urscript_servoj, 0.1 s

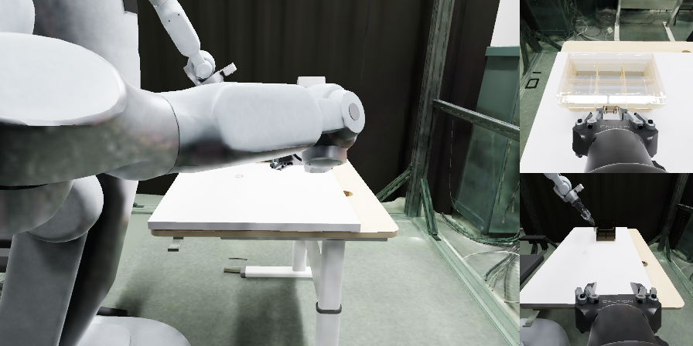R joints -20 49 -29 96 31 -16 -47, 406 78 168, 0 87 -50, 100 0 0, 72. L joints 49 14 44 -75 -99 -9 29, 286 718 108, 58 0 -81, 0 -100 0, 32. Camera 329 -678 403, 0 95 -31, 100 1 1
servoj([-0.3565, 0.8564, -0.5129, 1.6809, 0.5459, -0.2864, -0.8194]) # right
rq_move(72) # right
servoj([0.8633, 0.2408, 0.7696, -1.3026, -1.7311, -0.1566, 0.5013]) # left
rq_move(174) # left

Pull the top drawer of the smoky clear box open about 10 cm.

rq_move(74) # right
servoj([0.8836, 0.2768, 0.8668, -1.3292, -1.7735, -0.2535, 0.5283]) # left
rq_move(203) # left
